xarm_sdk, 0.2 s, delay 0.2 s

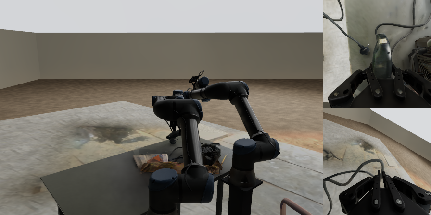R 862 -758 338, 80 -41 -44, -22 -88 42, 8. L 593 -329 116, 0 0 -100, -100 -8 0, 57. Camera -721 857 743, 76 -60 -24, -62 -78 0
right.set_servo_cartesian([862.2, -758.1, 338.2, 136.7, -52.4, 22.5])
right.set_gripper_position(82)
left.set_servo_cartesian([592.9, -329.4, 115.6, 179.9, -0.1, -85.3])
left.set_gripper_position(553)

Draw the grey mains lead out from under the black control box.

right.set_servo_cartesian([847.6, -734.2, 447.2, 138.8, -58.7, 22.0])
right.set_gripper_position(3)
left.set_servo_cartesian([592.9, -329.5, 115.4, 179.9, 0.0, -85.3])
left.set_gripper_position(162)
